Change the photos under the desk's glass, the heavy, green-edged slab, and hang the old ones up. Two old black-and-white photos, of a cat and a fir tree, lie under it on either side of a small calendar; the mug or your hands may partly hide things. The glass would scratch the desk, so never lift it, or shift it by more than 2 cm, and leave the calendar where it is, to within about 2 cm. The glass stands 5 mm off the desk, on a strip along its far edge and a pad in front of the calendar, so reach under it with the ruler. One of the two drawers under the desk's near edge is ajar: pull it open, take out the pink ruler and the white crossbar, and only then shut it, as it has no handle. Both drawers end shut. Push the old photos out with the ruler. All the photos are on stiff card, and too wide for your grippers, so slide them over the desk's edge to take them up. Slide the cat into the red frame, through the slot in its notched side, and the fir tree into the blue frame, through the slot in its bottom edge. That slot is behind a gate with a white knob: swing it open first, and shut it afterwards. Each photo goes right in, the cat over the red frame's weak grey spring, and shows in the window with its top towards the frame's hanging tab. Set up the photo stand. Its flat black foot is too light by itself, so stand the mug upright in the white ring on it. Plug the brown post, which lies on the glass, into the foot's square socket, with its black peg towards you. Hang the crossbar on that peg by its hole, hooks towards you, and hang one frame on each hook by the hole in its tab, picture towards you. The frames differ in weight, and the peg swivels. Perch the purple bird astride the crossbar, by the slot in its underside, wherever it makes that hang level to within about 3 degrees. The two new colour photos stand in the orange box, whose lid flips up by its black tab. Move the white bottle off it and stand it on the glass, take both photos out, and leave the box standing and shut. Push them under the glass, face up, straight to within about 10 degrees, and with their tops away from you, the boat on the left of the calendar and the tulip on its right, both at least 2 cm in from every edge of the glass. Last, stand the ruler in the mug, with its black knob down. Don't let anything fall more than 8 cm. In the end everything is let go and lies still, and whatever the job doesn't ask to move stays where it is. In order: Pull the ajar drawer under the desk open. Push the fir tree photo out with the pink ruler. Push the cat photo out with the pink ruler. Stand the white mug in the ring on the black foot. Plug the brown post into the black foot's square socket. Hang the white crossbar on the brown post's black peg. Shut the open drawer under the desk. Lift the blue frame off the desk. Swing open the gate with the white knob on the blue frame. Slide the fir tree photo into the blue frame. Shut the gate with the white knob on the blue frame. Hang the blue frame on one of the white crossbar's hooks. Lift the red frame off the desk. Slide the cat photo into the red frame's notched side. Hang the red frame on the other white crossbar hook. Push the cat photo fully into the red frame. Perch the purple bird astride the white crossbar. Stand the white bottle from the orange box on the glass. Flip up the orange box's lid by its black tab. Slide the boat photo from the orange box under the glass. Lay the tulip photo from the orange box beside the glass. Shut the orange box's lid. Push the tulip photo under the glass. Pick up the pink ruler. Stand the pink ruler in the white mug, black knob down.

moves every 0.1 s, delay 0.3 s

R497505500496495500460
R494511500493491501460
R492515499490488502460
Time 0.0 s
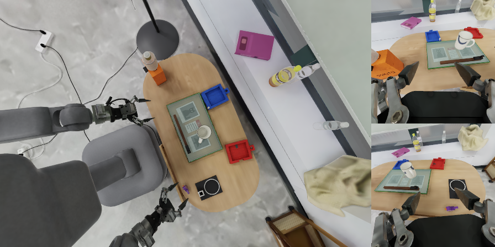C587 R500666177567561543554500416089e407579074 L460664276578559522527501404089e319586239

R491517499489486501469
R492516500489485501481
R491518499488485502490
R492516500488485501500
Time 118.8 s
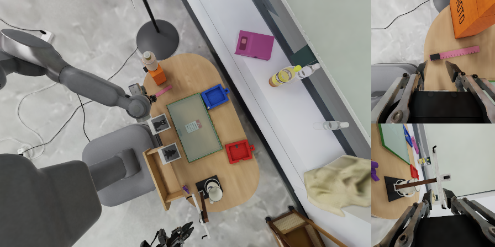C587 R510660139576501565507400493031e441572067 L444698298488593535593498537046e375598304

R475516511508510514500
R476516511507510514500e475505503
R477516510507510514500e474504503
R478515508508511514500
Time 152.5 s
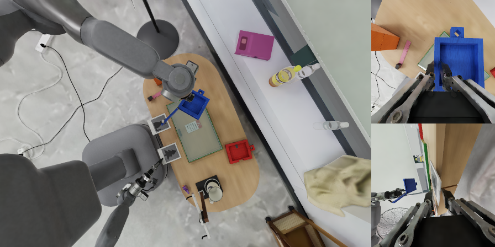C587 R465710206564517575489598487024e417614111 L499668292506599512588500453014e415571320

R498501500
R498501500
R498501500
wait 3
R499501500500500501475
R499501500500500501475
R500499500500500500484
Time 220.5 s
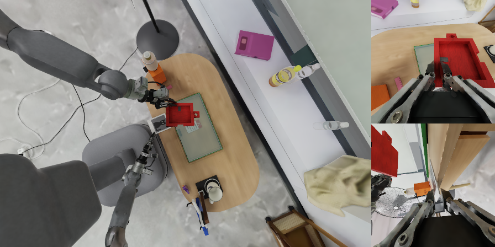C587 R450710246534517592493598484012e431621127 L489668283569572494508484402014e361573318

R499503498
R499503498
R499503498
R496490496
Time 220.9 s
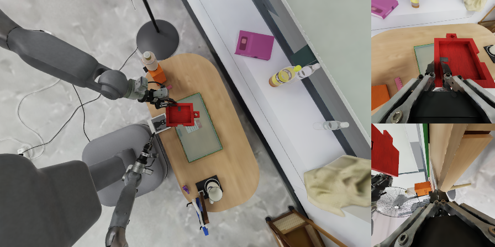C587 R451709247534517593494599484005e431621126 L489668283569572494508484402014e361573318

R492477495
R502467488
R514464483500501501500
R526468483
R528475485500502500500
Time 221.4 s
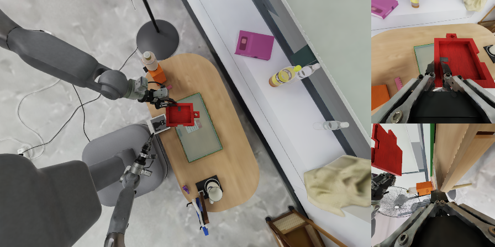C587 R450704245534518592494598483003e432619120 L489668283569572494508484402014e361573318

R529480485
R519486491
R525481488500502500498e504489482
R534474482500503501498e506483474
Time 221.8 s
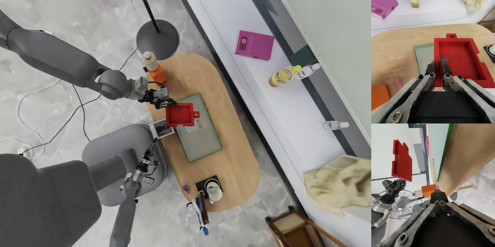C587 R459693239536519591493598482003e437613107 L489668283569572494508484402014e361573318

R541464475500505501498
R537461475499505501498
R529455477500506501498
R526452477500508501498
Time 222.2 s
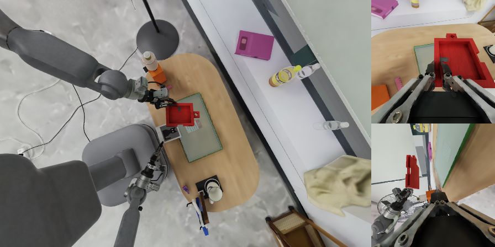C587 R471685233539520590491598482003e441608098 L489668283569572494508484402014e361573318

R521452478499508502498
R519452479499507502498e496472473
R510470493500504501498e493487487
R503488504
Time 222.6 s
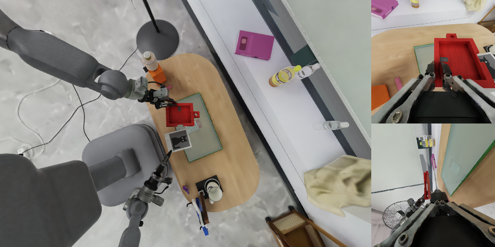C587 R484668223547522585488598482003e444598086 L489668283569572494508484402014e361573318

R499499508
R500499508
R501499508
R501500508
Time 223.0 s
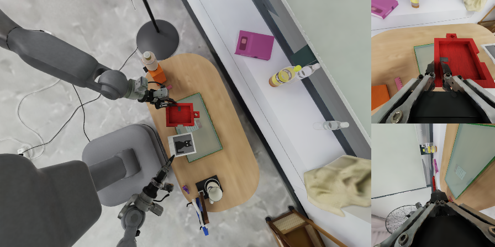C587 R488659221551523583485597482003e443593081 L489668283569572494508484402014e361573318

R500500507
R500500504
hold
hold
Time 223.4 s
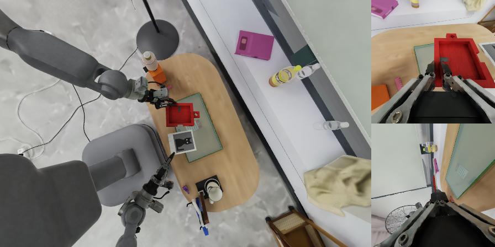C587 R488658224551523583485597482003e443595083 L489668283569572494508484402014e361573318

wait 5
R501501504
R501502507
R501502506500499500498
R500502504
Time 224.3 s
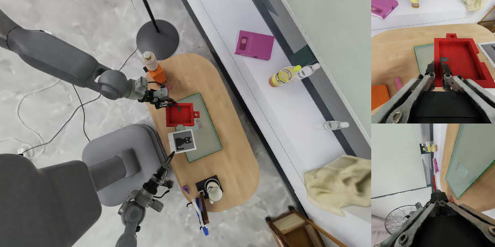C587 R488658225551523583485597482003e443596084 L489668283569572494508484402014e361573318

R500501504
R498501506
R499501506
R499501505
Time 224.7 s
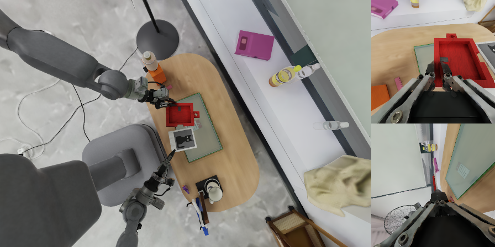C587 R488659227551523583485597482003e443597085 L489668283569572494508484402014e361573318

R500501505
R499501504
hold
hold
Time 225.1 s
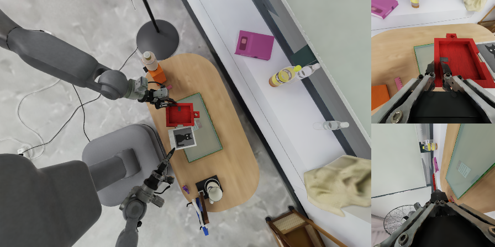C587 R488659229551523583485597482003e443599086 L489668283569572494508484402014e361573318

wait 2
R501500501
R503500502500502500498
R499501506499506499498
R494501509499508498498
R491502509499508499498
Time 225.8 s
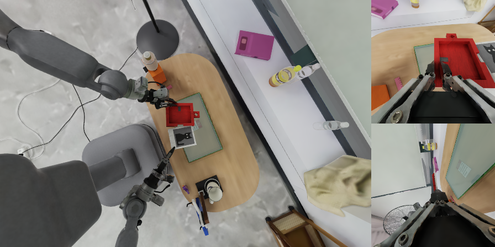C587 R488660230551523583485597482003e442600088 L489668283569572494508484402014e361573318

R492502509499508500498e469514516
R494502509500506500498e468512515
R496502508500504501498
R498502510
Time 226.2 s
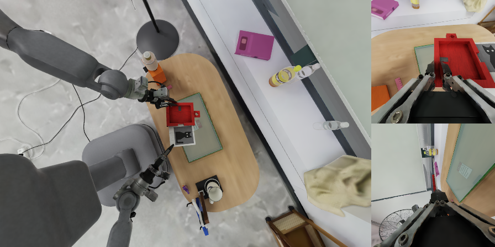C587 R486660234560523577486597481003e437604092 L489668283569572494508484402014e361573318

R498502513e482508513
R498503517e478509518
R499504518
R500503512
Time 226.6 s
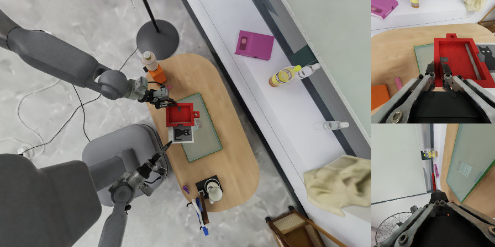C587 R484661238563524574485597481003e429608098 L489668283569572494508484402014e361573318

R500502511
R499502512e485505514
R499502513e482505515
R500503509
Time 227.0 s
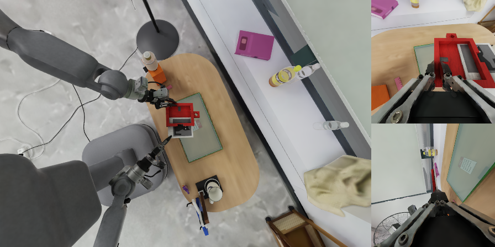C587 R484662244563524574485597481003e423612104 L489668283569572494508484402014e361573318

R500502507
R500502507
R500502507
R499501505e500502504 Le500501500
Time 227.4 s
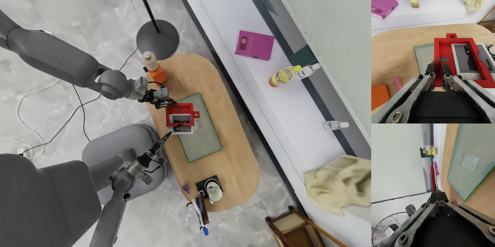C587 R483662249563524574485597482003e419614108 L489668283569572494508484402014e361573318

R499501504e498502505
R499501505
R500501503
hold
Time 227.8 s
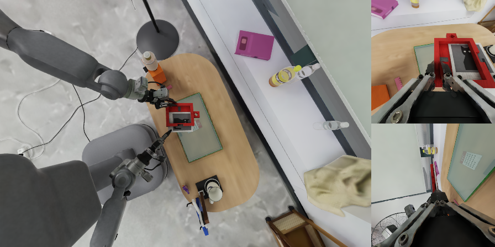C587 R483663251563524574485597481003e419615110 L489668283569572494508484402014e361573318

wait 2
R500500500500500500514
R500500500500500500510
R500500500500500500507
hold
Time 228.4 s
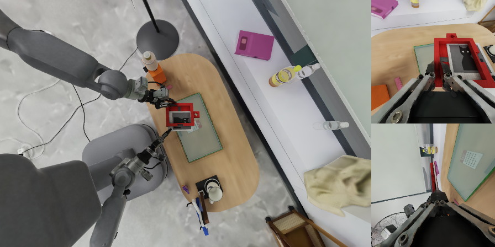C587 R483663252563524574485597482003e419615111 L489668283569572494508484402014e361573317

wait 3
R501499494
R502498487
R502498483
R501498483500501499500e490493489
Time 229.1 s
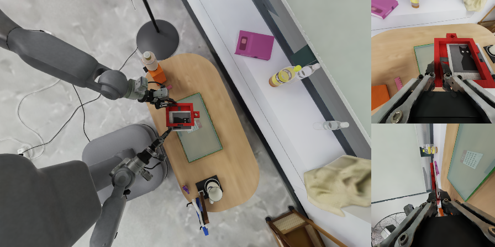C587 R483663252563524574485597482011e419615111 L489668283569572494508484402014e361573317

R505499489501497500500e499494488
R509502494501493502500
R512499496501495500500
R511498498501495500500
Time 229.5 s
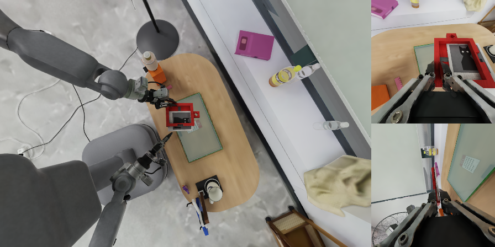C587 R484662247563523574485597482011e418613107 L489668283569572494508484402014e361573317

R507500500501494501500
R511500498500494500500
R507500499500496500500
R507500498500497500500
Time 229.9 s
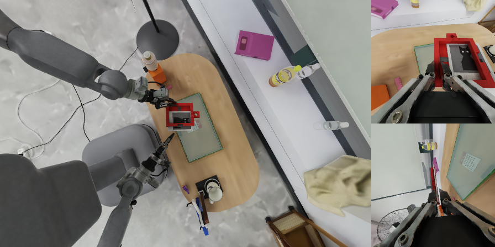C587 R487663246555523580485597482011e423611103 L489668283569572494508484402014e361573317

R506501499501495501500
R510501498501495501500
R509501498500497500500
R505500499
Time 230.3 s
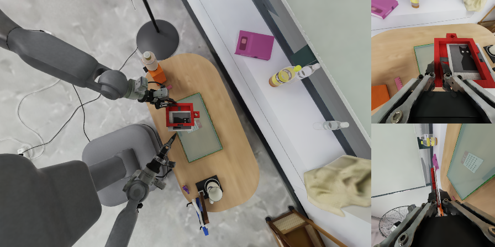C587 R489663246549523584485597482011e428611101 L489668283569572494508484402014e361573317

hold
hold
hold
hold
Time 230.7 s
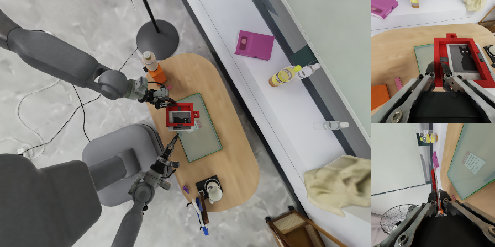C587 R491663246546523586485597482011e431610100 L489668283569572494508484402014e361573317

R504501501501496501488
R508502503501493501488
R515502502501493500494
R514501503501493501500
R509502508500496500500
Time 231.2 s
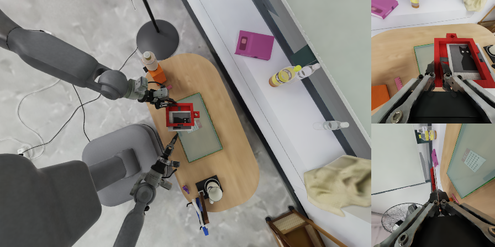C587 R491664246542523588485597482003e433610100 L489668283569572494508484402014e361573317

R505502513
R499502518
R498503518
R499503518
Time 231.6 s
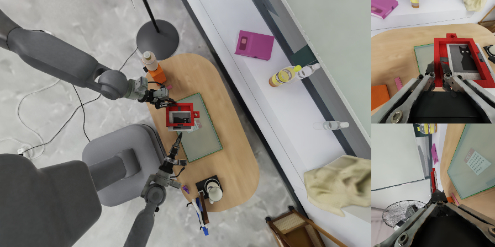C587 R496664249535523591485597481000e439610101 L489668283569572494508484402014e361573317

R498503518
R498501514
R498501510
R499500498
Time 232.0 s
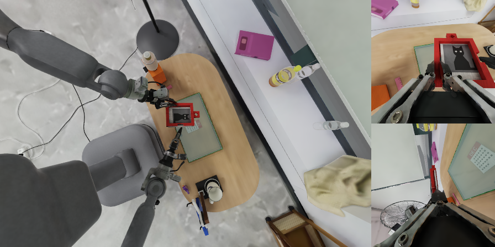C587 R495666255535523591485597481000e440613107 L489668283569572494508484402014e361573317

R499498490
R500498487
R500497488
R500497491
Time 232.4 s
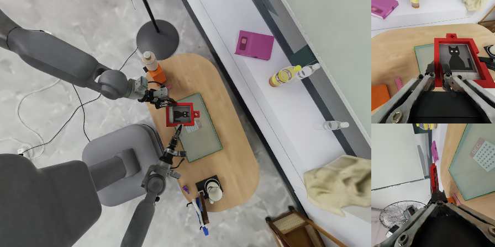C587 R495666257535523591486597481000e440614109 L489668283569572494508484402014e361573317

R499498492
R499498493
R500498492
R500497492
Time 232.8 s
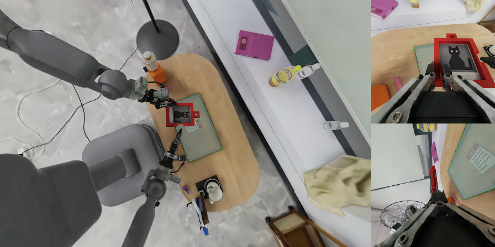C587 R495665253535523591486597481000e440612105 L489668283569572494508484402014e361573317

R500498495e494499497
R499499498e494500500
hold
hold
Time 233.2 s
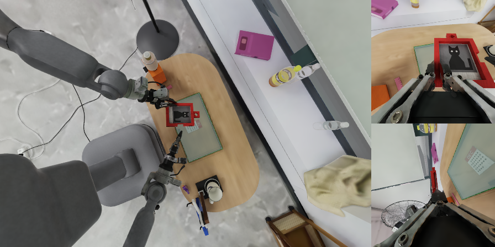C587 R496665250535523591486597481000e439611103 L489668283569572494508484402014e361573317

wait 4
R499490489498499501534
R498481479495499502534
R506476474489498504528
R512475477484497505510
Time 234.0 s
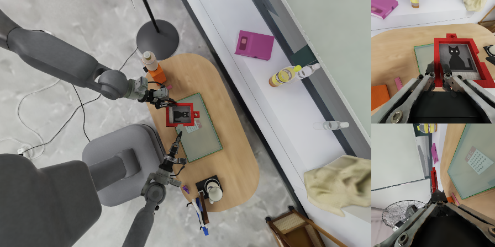C587 R495664249535523591485597481003e439610101 L489668283569572494508484402014e361573317

R518470479484497504500 L505500492501501497490
R518471480484498504500 L510500484501502495490
R518478480484497504500 L512502474501504494490
R519481481484497504500 L515502472502504493490
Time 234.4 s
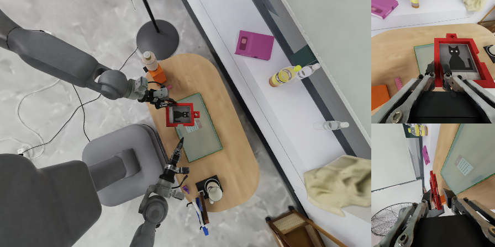C587 R497658239529543585478590462033e444603092 L489668282570571494507485401014e361574317

R521486480484498504500e527496506 L515503470501504492490
R520488480484498504500e527499510 L516502470501505492490
R520491480484497505500 L515504471502505493490
R521491481484497505500 L517503471502505492490
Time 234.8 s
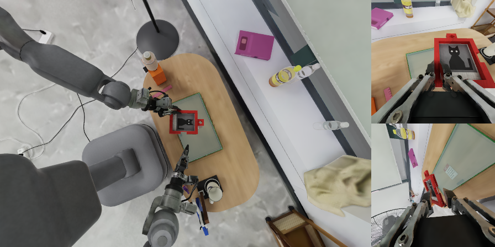C587 R503652229521566572473575439033e455598090 L496667272576564492500486401014e364581314

R524492480483498504500 L517502471501505492490e507524483
R522492481483498504500 L517503471502505492490e507524481
R520493482484498505500 L517503472502504492490
R520494482484498505500 L516504471501504493490
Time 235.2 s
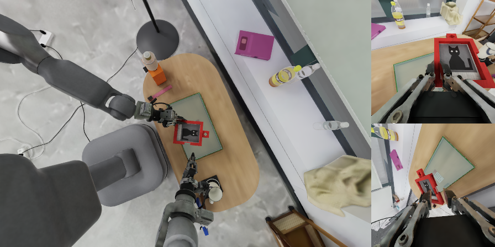C587 R509651220512584553470554421033e466598095 L503667258583554487491489401014e367590309

R520494481483498505500e545477519 L516504471502505492490
R519494482483497505500e558451510 L517503473502505492490
R517496486489498502500 L510504485501503496490
R518497484490499501500 L509503488501502496490
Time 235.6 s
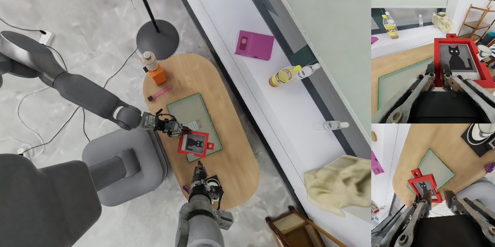C587 R515649211502595531469530410033e480595104 L510667246588544482483493402014e371598302

R510499484489499504500e532459506 L510502486502502495490
R515497484489499502500e532457508 L509503482501503496490
R514497488492500500500 L507502491501502498490
R508504493495500500500 L506502496501501498490e501506492
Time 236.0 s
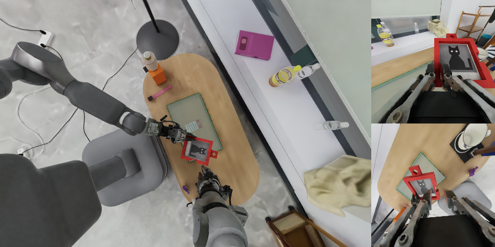C587 R518648206495599515471513405033e496581108 L515667238591537478478497402014e376603298

R503509496497500500500 L505501495e500506492
R501510497 L503503496501500499490
R501508498498500501500e504493502 L503502497501501499490
R501508498e505492503 L503502497501501499490
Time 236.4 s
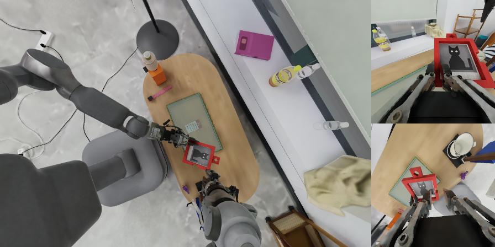C587 R522648202494600505472503404033e503571110 L518667232591533476475499403014e378606295

R503507498 L503501497501501498490
R502507497498500500500 L503501496
R501506498 L502502498
R500503499 L502501500
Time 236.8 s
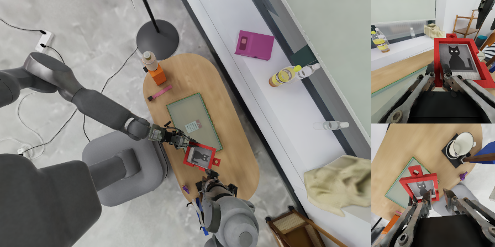C587 R522652201493600503472501404033e504570111 L519667231592532475474500403014e379607293

L501501502
L501501502
L501501502
L501501502
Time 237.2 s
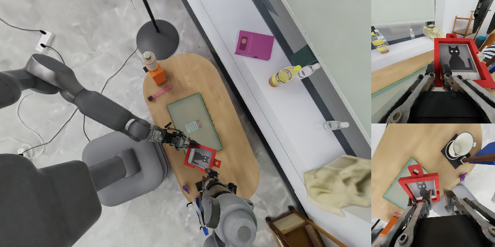C587 R522653201493600502472500404033e505570112 L520667229592531475474500404014e379608292

L501501502
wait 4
R501509500
R501516500500499501500
R498514500
R497512500
R498512502
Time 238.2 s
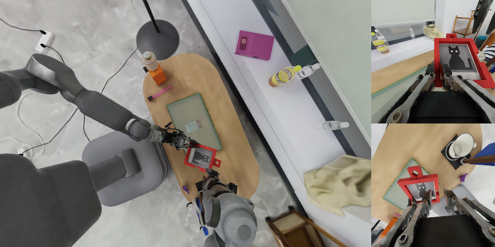C587 R523655201493600502472500404033e505570112 L520668230592531475474500403014e380608292

R497512501
R498508501
R498507501
R498507501e502498502
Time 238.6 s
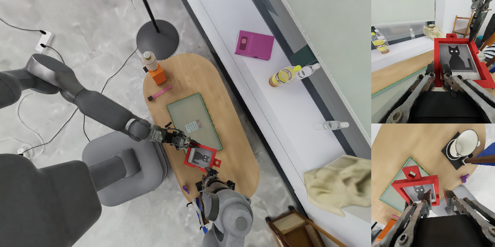C587 R523660201493600501473499404033e504572113 L520668230592531475474500403014e380608292

R498509501e502498502
R499508500
R500506501
R499503502
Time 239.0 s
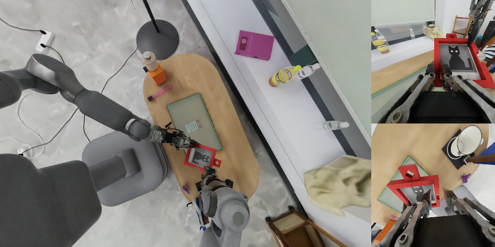C587 R522663201492600501473499404033e504572113 L520668230592531475474500403014e380608292

R498502501
R498501501
R499501501
R499501501
